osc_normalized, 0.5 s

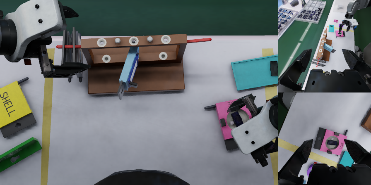R 192 -190 45, -7 40 -92, 86 49 15, 81. L 302 101 251, 19 -74 -64, -97 -25 1, 82. Camera 87 5 847, 22 1 -98, 0 -100 -1

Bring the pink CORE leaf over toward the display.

[-0.006, 0.000, -0.015, -0.077, -0.029, 0.554, -1.00, 0.000, 0.000, 0.000, 0.000, 0.000, 0.000, -1.00]
